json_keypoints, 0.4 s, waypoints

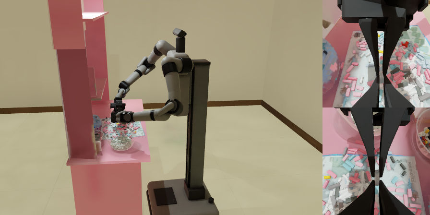R 444 -36 117, 4 73 -68, 100 2 8, 5. L 442 -9 123, 5 -93 -37, -100 -2 -7, 5. Base. Camera 441 1812 850, -15 -93 -34, -99 16 0
{"right": {"points": [439.4, -124.1, 198.1, 431.1, -36.2, 115.8, 456.3, -35.6, 117.7]}, "left": {"points": [436.9, 102.7, 167.3, 429.8, -9.1, 122.4, 455.1, -8.5, 124.2]}, "base": [0.0, 0.0, 0.000]}

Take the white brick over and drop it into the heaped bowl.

{"right": {"points": [439.5, -123.3, 198.1, 424.7, -35.8, 114.9, 464.7, -34.9, 118.3]}, "left": {"points": [437.3, 104.1, 164.9, 432.8, -7.6, 120.3, 452.7, -7.2, 121.6]}, "base": [0.0, 0.1, 0.000]}
